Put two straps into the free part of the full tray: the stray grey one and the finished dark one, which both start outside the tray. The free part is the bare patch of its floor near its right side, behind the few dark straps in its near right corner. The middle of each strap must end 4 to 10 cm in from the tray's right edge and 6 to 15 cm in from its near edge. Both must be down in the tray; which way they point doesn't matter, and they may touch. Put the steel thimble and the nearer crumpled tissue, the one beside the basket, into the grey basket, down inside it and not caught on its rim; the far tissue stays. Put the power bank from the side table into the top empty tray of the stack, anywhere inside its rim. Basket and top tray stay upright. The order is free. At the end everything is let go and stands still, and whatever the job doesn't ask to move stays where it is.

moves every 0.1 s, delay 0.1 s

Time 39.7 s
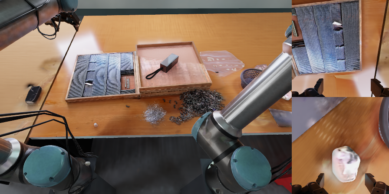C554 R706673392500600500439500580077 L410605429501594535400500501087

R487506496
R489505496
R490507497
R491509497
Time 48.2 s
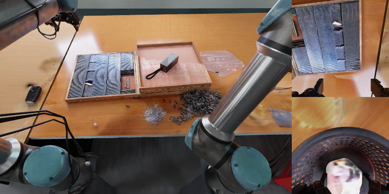C554 R660681405500600500424500565066 L410605429501594535400500501087

R499503500500500500514
R500502500500500500510
R500501500500500500510
R500500500500500500510
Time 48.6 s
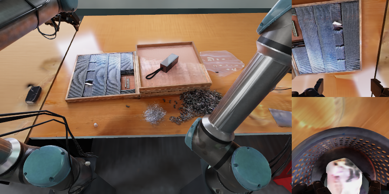C554 R660682405500600500424500565067 L410605429501594535400500501087

R500500500500500500507
hold
hold
hold
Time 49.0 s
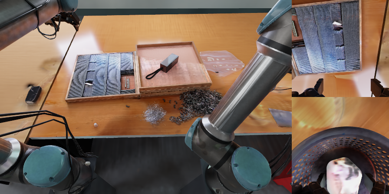C554 R660682405500600500424500565075 L410605429501594535400500501087

R500486500
R500473500
R499448499
R499426500
R478422494500495500500
R457424488500490500500
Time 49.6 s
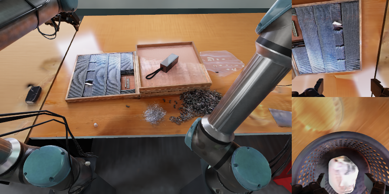C554 R660673405500600500424500565075 L410605429501594535400500501087

R432444480500484500495
R413463475500480500495
R401480471500477500493
R394490469500476500490
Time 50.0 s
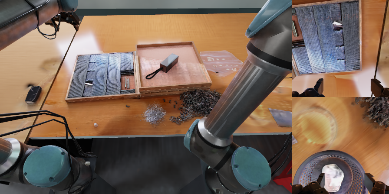C554 R646658401500600500417500557073 L410605429501594535400500501087

R391495467500475500495
R390497467500475500495
R389499467500474500495
R389499467500474500500
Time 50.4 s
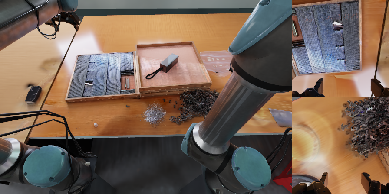C554 R620656394500600500408500538065 L410605429501594535400500501087

R389499467501474500495
R390499466501474500495
R390499466501475500494
R390500466500475500495
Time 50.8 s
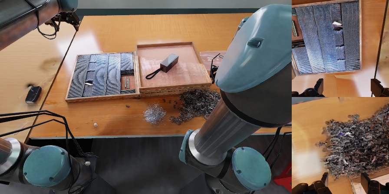C554 R593656386500600500402500518062 L410605429501594535400500501087

R389500466500475500495
R389500466500475500495
R389499466500474500495
R389499466500474500495
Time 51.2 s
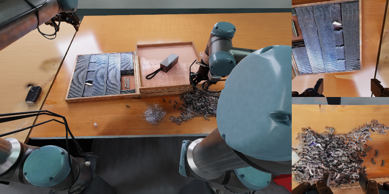C554 R566656379500600500400500497057 L410605429501594535400500501087

R389499466500474500495
R389499466500475500495
R389499466500475500495
R389499467500475500495
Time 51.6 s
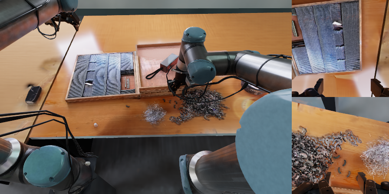C554 R539656371500600500403500475052 L410605429501594535400500501087

R389499467501475500494
R389499467501475500495
R388499467501474500494
R388499467500474500495
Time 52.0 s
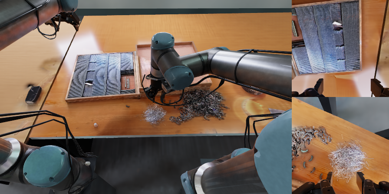C554 R512656363500600500410500456047 L410605429501594535400500501087

R388500467500474500490
R388500466500475500490
R388500466500475500492
R388501466500475500492
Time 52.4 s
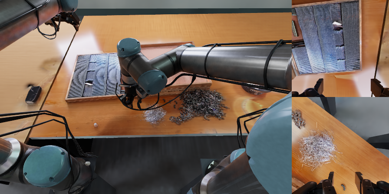C554 R486656355500600500422500437040 L410605429501594535400500501087

R390509466500474500500
R391517467500473500500
R402532470500479500500
R413545474500485500500
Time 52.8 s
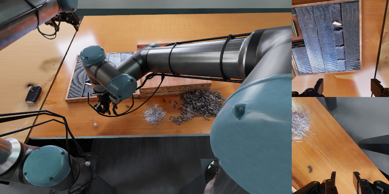C554 R459658348500600500437500422035 L410605429501594535400500501087

R434547480500492500500
R452545485500496500500
R470532491
R482520495
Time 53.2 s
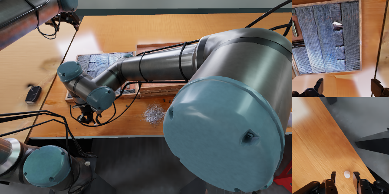C554 R442668342500600500445500417035 L410605429501594535400500501087

R491511498
R495505499
R497502500
hold
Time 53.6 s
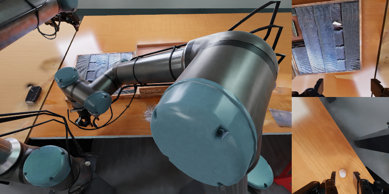C554 R439672341500600500445500416035 L410605429501594535400500501087

hold
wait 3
R499508502
R497517504
R497524504
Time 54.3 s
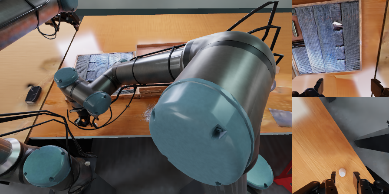C554 R438673342500600500445500416035 L410605429501594535400500501087

R498528504
R499526503
R501524502
R501517501
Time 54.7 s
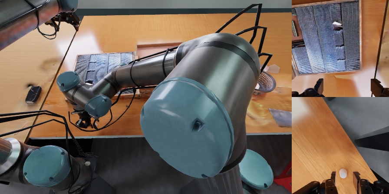C554 R437678342500600500445500416035 L410605429501594535400500501087

R501511500
R501506500500500500492
R501503500500500500492
R501502500500500500464
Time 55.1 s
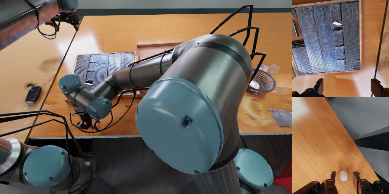C554 R437681343500600500445500416035 L410605429501594535400500501087

R501501500500500500464
R501500500500500500471
R501500500500500500472
R501499500500500500486
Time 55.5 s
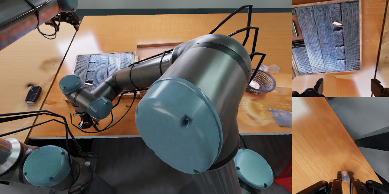C554 R437682343500600500445500416014 L410605429501594535400500501087

R501499500500500500486
R501487500500500500486
R501474500
R501449500
R500427501
R520422507500502500490
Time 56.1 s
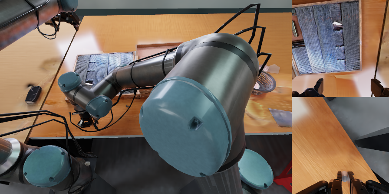C554 R438677342500600500445500416014 L410605429501594535400500501087

R541423512500504500490
R566442519500506500490
R585462524500507500490
R597478526500508500490
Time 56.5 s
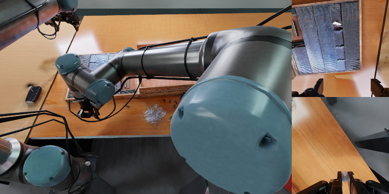C554 R446660345500600500443500418014 L410605429501594535400500501087

R604489528501509500490
R607494529501509500490
R608496530501509500490
R609498530501510500490
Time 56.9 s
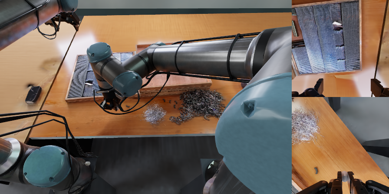C554 R470656352500600500437500422014 L410605429501594535400500501087

R609498530500510500490
R609499530500510500490
R610499529500510500490
R610499529500509501490
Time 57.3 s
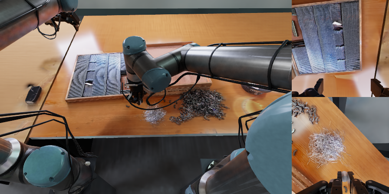C554 R497656360501600500431500428014 L410605429501594535400500501087

R609498529500509501490
R609498529501509501490
R609498529500510500490
R609499529500510500490
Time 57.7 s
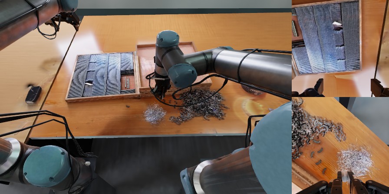C554 R523656368500600500426500433014 L410605429501594535400500501087

R610499529500510500490
R610499529500510500490
R610499529500509500490
R610499529500509500490
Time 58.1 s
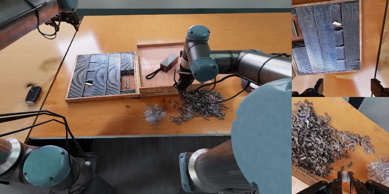C554 R550656375500600500420500440014 L410605429501594535400500501087

R610499530500509500490
R610498530500509500490
R611498531501510500490
R611498531501510500490
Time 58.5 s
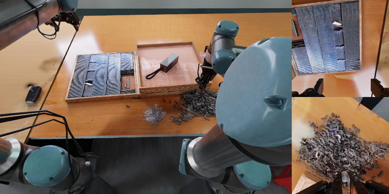C554 R576656382500600500416500446014 L410605429501594535400500501087

R611498531501510500490
R611499531500510500490
R611499531500510500490
R611499531500509500490
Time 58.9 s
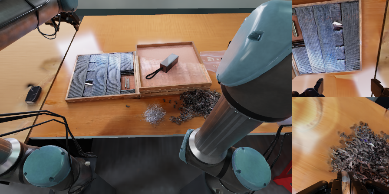C554 R602656390500600500412500453014 L410605429501594535400500501087

R612499531500509500490
R611501530500509500490
R611502530500509500490
R605509529500508500490
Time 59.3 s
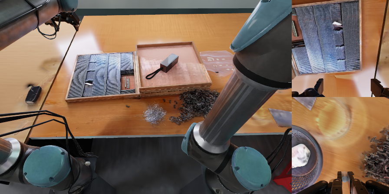C554 R629656397500600500408500460014 L410605429501594535400500501087

R599514527500508500490
R580517522500505500490
R563519517500504500490
R541514511
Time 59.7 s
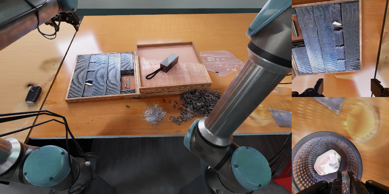C554 R652659404499600500406499466014 L410605429501594535400500501087

R525509507
R513505504
R507502503
R503500502
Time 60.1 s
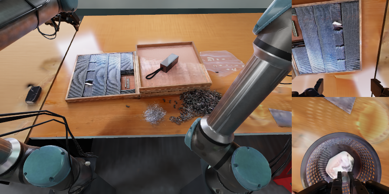C554 R660662406499600500406499467014 L410605429501594535400500501087

R502499501
hold
hold
hold
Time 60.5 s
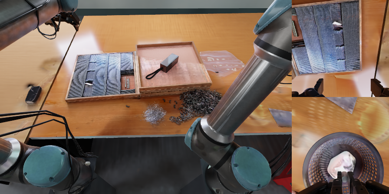C554 R661662406499600500405499467014 L410605429501594535400500501087

hold
R499512500
R500524500
R500535500
R500543499
R500540499
R500536499
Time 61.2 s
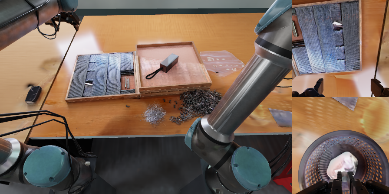C554 R661669406500600500405500467014 L410605429501594535400500501087

R500525499
R500516499
R499509499
R499505500
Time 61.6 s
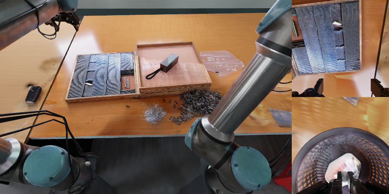C554 R661675406500600500405500467014 L410605429501594535400500501087

R499503500500500500516
R499502500500500500516
R500501500500500500516
R500500500500500500516
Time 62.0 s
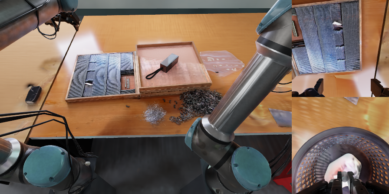C554 R661676406500600500405500467018 L410605429501594535400500501087

R500500500500500500508
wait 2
R500487500
R500475500
R500451500500500500515
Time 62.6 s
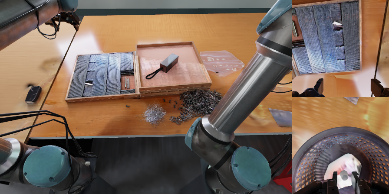C554 R661676406499600500405499467030 L410605429501594535400500501087

R501430501500500499515
R501418500500500499540
R500412500500500499540
R500423500501500500540
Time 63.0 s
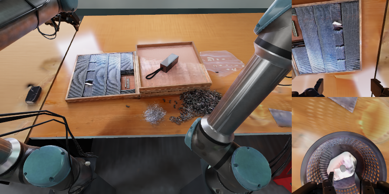C554 R661662406500600500405499467044 L410605429501594535400500501087

R500435500501500500540
R500455500501500500528
R500471500501500500517
R500483500500500500505
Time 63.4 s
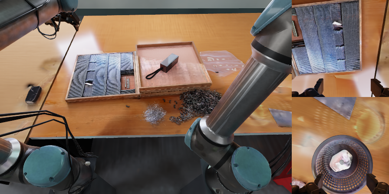C554 R661647406500600500405500467083 L410605429501594535400500501087

R501491500
R501495500
hold
hold
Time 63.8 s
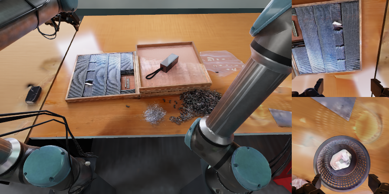C554 R661643406499600500405500467087 L410605429501594535400500501087

R500502500
R500503500
R500503500
R500503500
R499503500
R499502500
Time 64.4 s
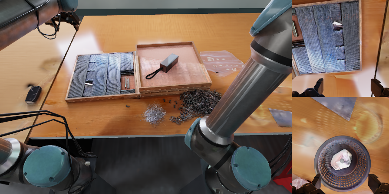C554 R661643406500600500405500467087 L410605429501594535400500501087

hold
hold
hold
hold
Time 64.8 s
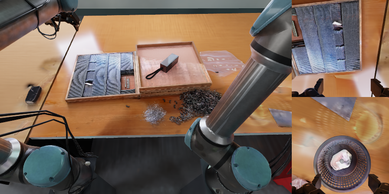C554 R661643406500600500405500467087 L410605429501594535400500501087

hold
hold
hold
hold
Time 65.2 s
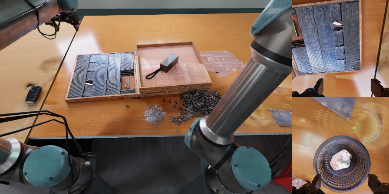C554 R661643406500600500405499467087 L410605429501594535400500501087

hold
hold
hold
hold
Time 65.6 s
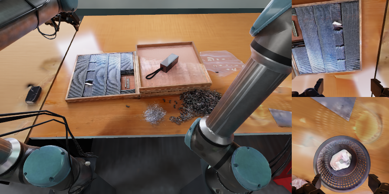C554 R661643406500600500405499467087 L410605429501594535400500501087

hold
hold
hold
hold
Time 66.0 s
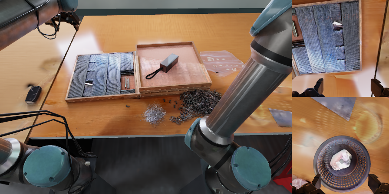C554 R661643406500600500405500467087 L410605429501594535400500501087

done
